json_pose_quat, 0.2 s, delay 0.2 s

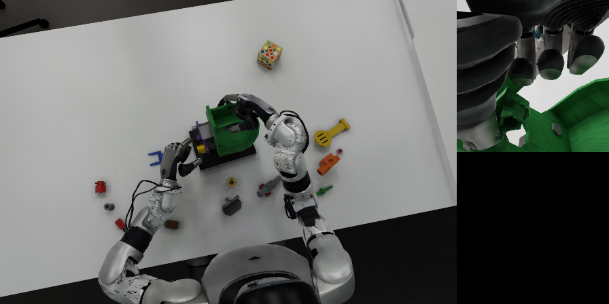R 373 2 217, -7 84 -54, -99 -10 -2, 49, tips -11 -71 135, -12 -133 134, 2 -77 89, 16 -82 84, 33 -86 75. L 337 80 117, 29 -89 -36, 90 12 42, 21, tips -4 79 133, -6 113 132, 3 80 84, 18 83 80, 32 84 73. Camera 136 38 864, 24 -4 -97, -17 -99 0
{"right": {"position": [0.373, 0.002, 0.217], "rotation": [0.328, -0.653, 0.586, 0.351], "gripper": 0.049, "thumb": [-0.011, -0.071, 0.135], "index": [-0.012, -0.133, 0.134], "middle": [0.002, -0.077, 0.089], "ring": [0.016, -0.082, 0.084], "little": [0.033, -0.086, 0.075]}, "left": {"position": [0.337, 0.080, 0.117], "rotation": [0.524, 0.625, 0.536, -0.220], "gripper": 0.021, "thumb": [-0.004, 0.079, 0.133], "index": [-0.006, 0.113, 0.132], "middle": [0.003, 0.080, 0.084], "ring": [0.018, 0.083, 0.080], "little": [0.032, 0.084, 0.073]}}

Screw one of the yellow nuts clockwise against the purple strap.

{"right": {"gripper": 0.035, "thumb": [-0.011, -0.070, 0.135]}, "left": {"position": [0.336, 0.080, 0.119], "rotation": [0.530, 0.623, 0.531, -0.219], "gripper": 0.037, "thumb": [-0.005, 0.075, 0.134], "index": [-0.007, 0.118, 0.133]}}
